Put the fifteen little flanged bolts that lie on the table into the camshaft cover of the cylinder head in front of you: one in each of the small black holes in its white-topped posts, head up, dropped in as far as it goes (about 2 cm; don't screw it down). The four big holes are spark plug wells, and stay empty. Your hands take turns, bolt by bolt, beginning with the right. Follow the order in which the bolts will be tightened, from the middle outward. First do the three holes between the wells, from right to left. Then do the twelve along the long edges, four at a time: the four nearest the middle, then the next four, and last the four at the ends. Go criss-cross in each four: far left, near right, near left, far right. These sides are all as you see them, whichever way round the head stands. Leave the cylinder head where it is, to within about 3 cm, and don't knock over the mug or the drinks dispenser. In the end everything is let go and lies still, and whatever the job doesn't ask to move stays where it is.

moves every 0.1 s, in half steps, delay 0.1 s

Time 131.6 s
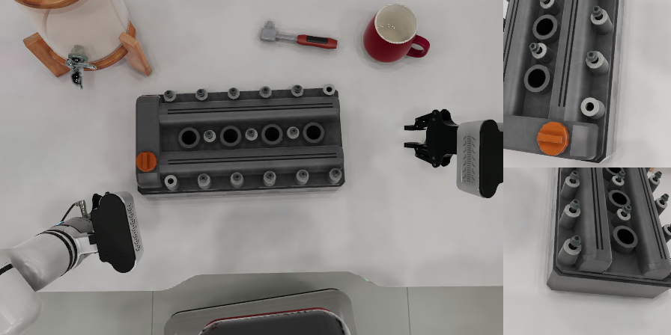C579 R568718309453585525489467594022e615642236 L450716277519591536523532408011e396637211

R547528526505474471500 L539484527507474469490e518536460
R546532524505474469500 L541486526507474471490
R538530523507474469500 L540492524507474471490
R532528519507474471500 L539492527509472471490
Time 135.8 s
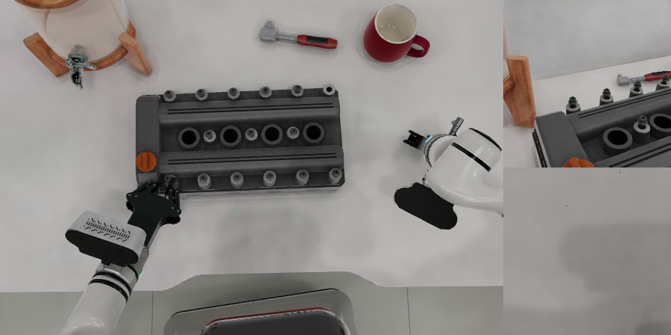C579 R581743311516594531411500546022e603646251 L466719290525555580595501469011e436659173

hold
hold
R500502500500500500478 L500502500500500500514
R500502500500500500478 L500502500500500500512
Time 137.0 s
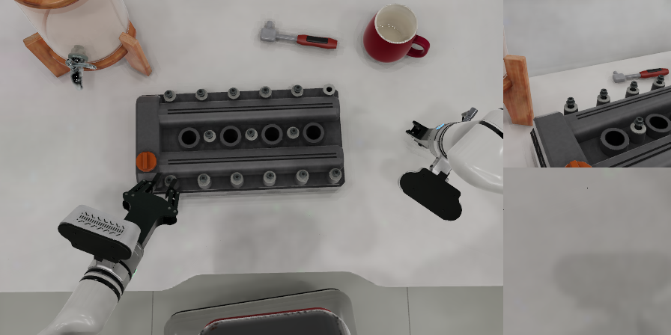C579 R576733312504597525420488559012e606642252 L466714288529560575594498466022e431658174

R463454517494526527490 L493482493488508499500
R461458518495526529490 L495480490490508499500
R457462518495528529490 L493482489490510499500
R458464520493528529490 L491486487488508499500
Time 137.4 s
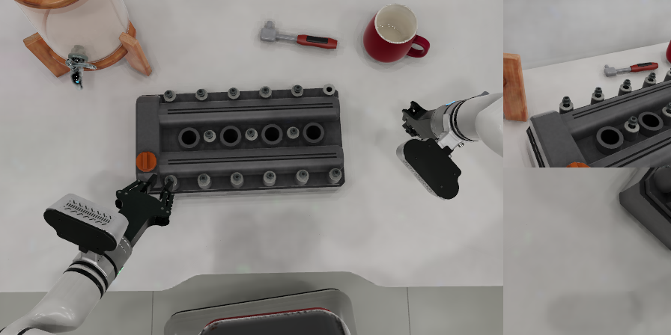C579 R568725315488597522437476574012e607640253 L465711286533565568592494461022e424657178

R454466520493526529490 L489486487488508501500
R452470521495526529490 L491486487490508499500
R449474517495526529490 L489488487490508499500
R448476519493526531490 L489490485488508499500
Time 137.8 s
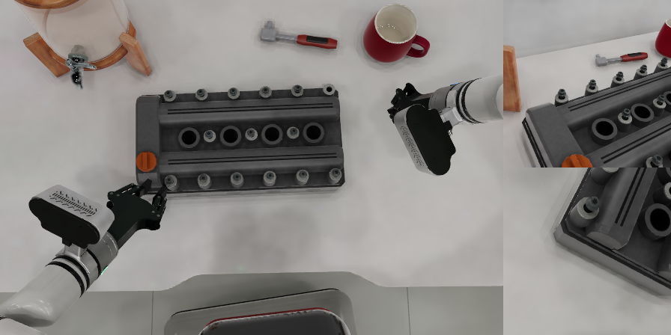C579 R559718319473594521458469585012e605640254 L462709284537570561590490458022e415653182

R448478521493526531490 L489490485488510499500
R448478521495526529490 L489490485490510499500
R446482519495526529490 L486494483498502502500
R446486519493526531490 L484496483506496503500
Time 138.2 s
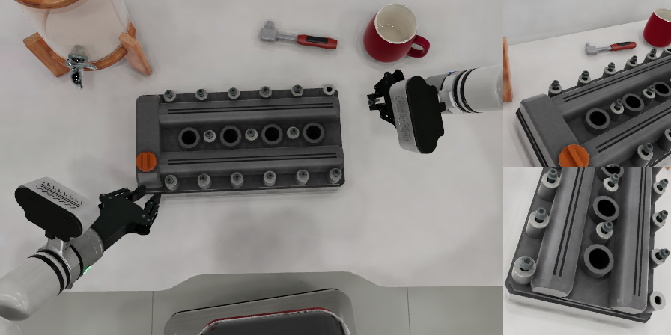C579 R548714323457587524482466592012e603643254 L460707281540573555588487454022e409649183

R451490517493526531490 L486494483510492501500
R457492516493526531490 L486494483510492499500
R463496513493528531490 L488496483510492501500
R469500513493528529490 L488496483510492501500e533488447
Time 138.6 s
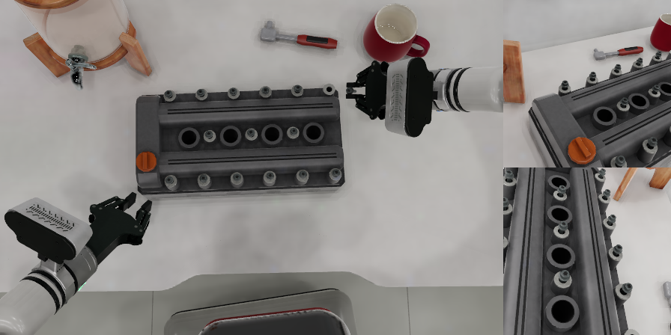C579 R539712327444578529508470595012e600648252 L457706277536569562590492457022e413646174

R473502511493526529490 L488496483512492501500
R477502510495526531490 L488496483512490499500
R483506508493528531490 L488498481510490499500
R486508505493528529490 L486500483510490499500
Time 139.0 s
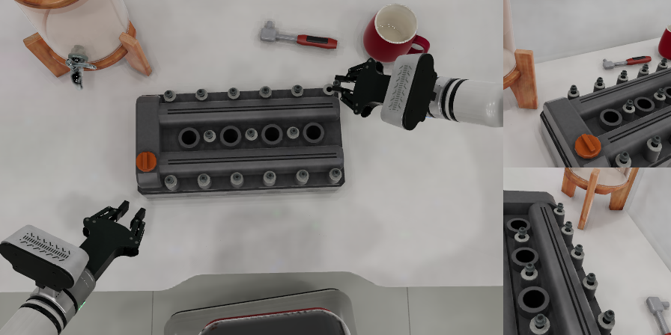C579 R535712329435567537531478593012e598653246 L455705275532563570592496461022e418643165

R492504503496516518490 L491502489504494500500
R494504503496516518490 L489502489504494500500
R495504507494524527490 L491498491510494501500
R496512502493526529490 L489502487510492501500
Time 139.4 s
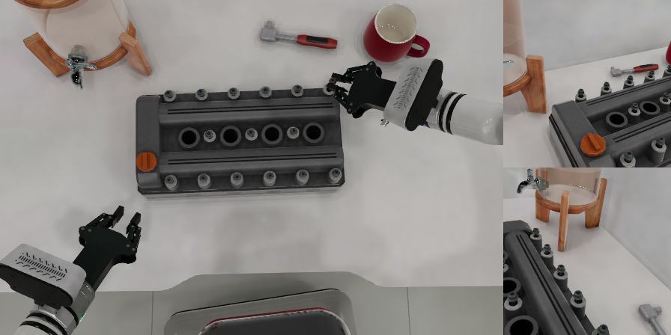C579 R533713330432557545547487587012e595658241 L454705273529559575594499465022e420640160

R500512500492526527490 L489502489508492501500
R500510502494520521490 L489502491506494501500
R500510500496514516490 L491502491504496500500
R500504502499506508490 L493502493
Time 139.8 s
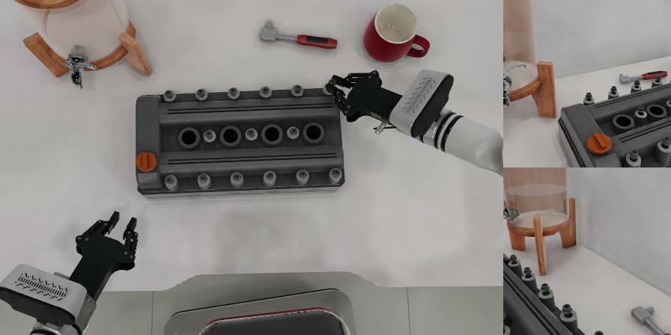C579 R533715331430549553560499580012e591662235 L452705271526555579595501469022e421637158

L498502496
hold
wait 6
R500502498
R502506498
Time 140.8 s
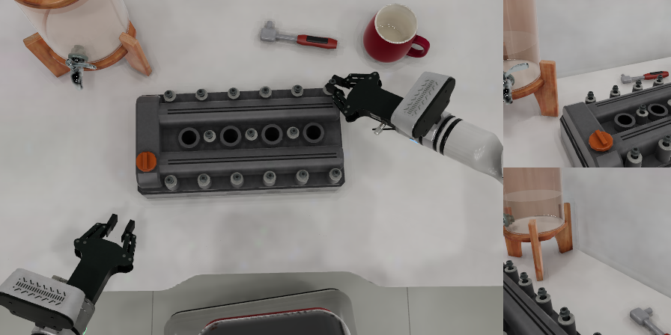C579 R533716331430548553560499580012e591663235 L452705270525555579595501469022e420635158

R502508498
R500508498
R498506498
R500506498
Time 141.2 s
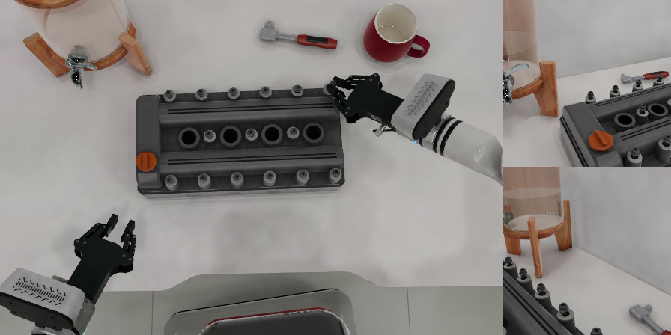C579 R534717331430548553560499580012e590663235 L452705270525555579595501469022e420635158

R500506498
R498508498
R496510500
R496510500
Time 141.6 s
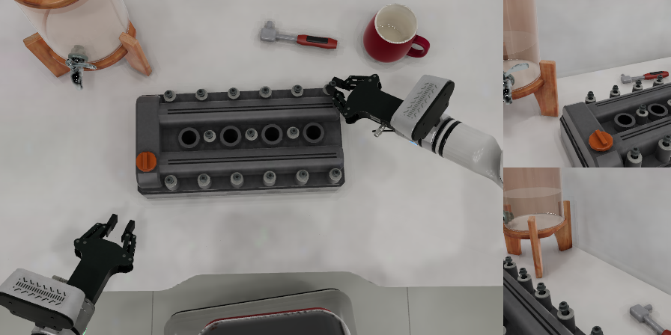C579 R534718331430548553560499580012e590663235 L452705270525555579595501469022e420635158

R498506500
hold
hold
hold
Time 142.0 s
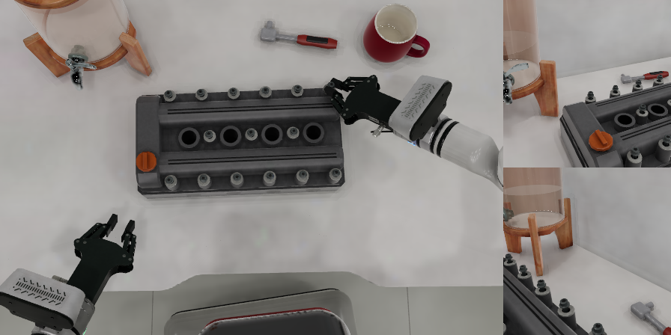C579 R533719331430548553560500580012e589663236 L452705270525555579595501469022e420635158

R500500500500500500514
R500500500500500500512
R500500500500500500509
hold
R502486498
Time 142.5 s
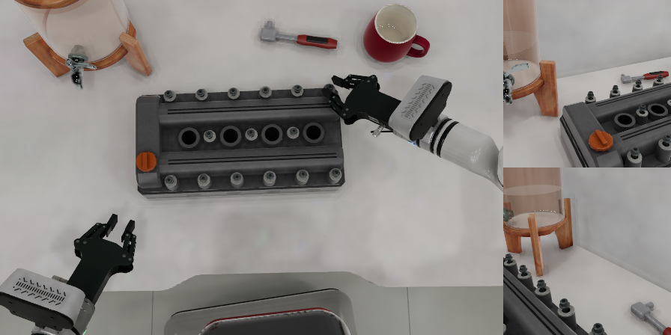C579 R533719331430548553560500580022e590663235 L452705270525555579595501469022e420635158

R502472498
R510464495
R515466491
R519472486
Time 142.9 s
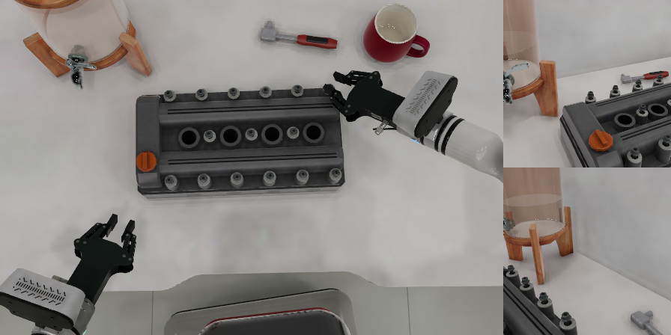C579 R534712330430548553561500580022e592662233 L452705270525555579595501469022e420635158

R521476484
R524480482
R528482479
R530486479
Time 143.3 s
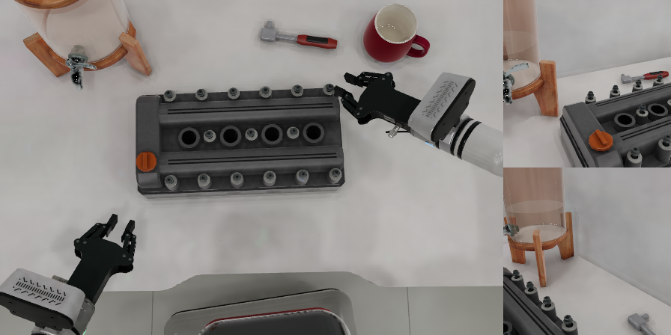C579 R538708327430548553560500580022e596661230 L452705270525555579595501469022e420635158

R528488479
R526492479
R524494482
R521496484
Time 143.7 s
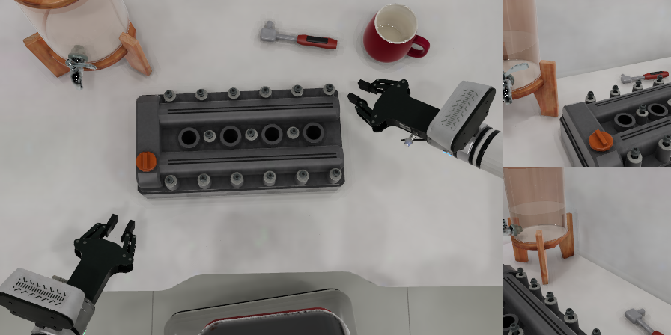C579 R543706323430548553560500580022e599660226 L452705270525555579595501469022e420635158

R517498486
R511500491
R509500493e513492493
R511498491e513492493
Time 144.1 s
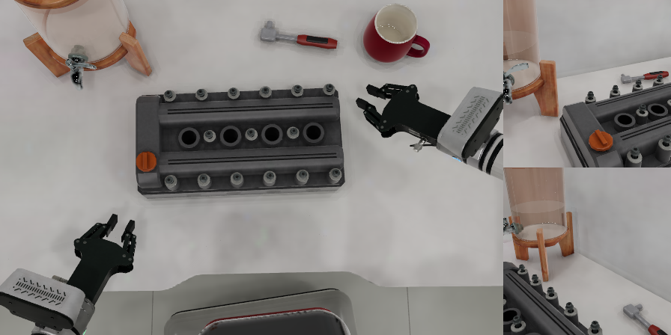C579 R545705321430548553560500580022e600660224 L452705270525555579595501469022e420635158

R515500491
R511500491
R509500491
R509500493
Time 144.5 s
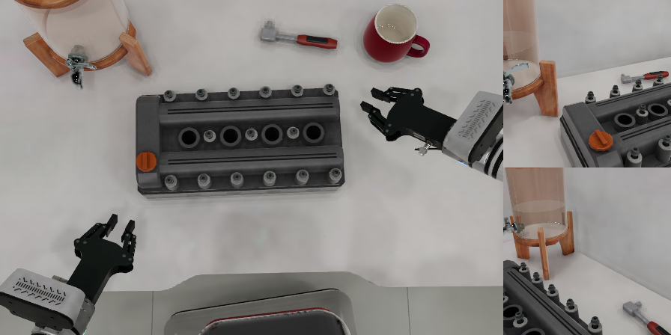C579 R547705320430548553560500580022e601659223 L452705270525555579595501469022e420635158

R508500495
R504500496
hold
hold
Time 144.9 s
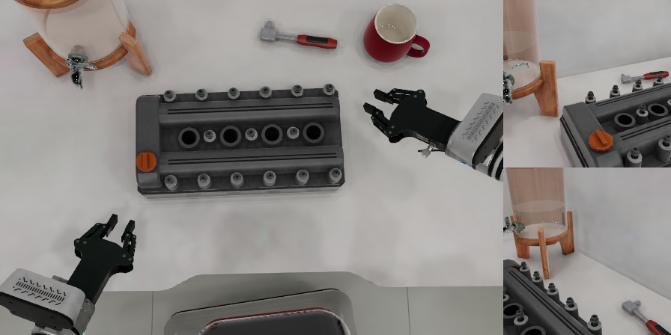C579 R548705319430548553560500580022e602659223 L452705270525555579595501469022e420635158

hold
hold
hold
hold
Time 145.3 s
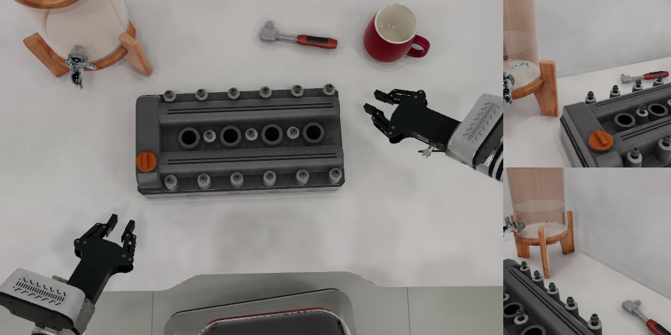C579 R548705319430548553560499580022e602659222 L452705270525555579595501469022e420635158

hold
hold
hold
hold
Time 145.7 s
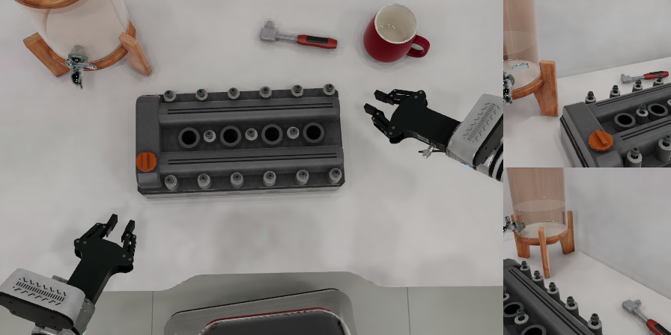C579 R548705319430548553560499580022e602659222 L452705270525555579595501469022e420635158

hold
hold
hold
hold
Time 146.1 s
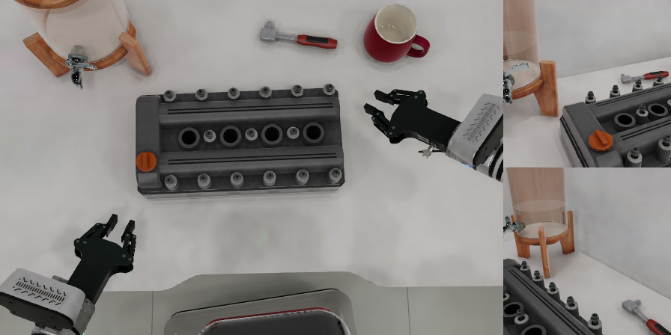C579 R548705319430548553560499580022e602659222 L452705270525555579595501469022e420635158

done
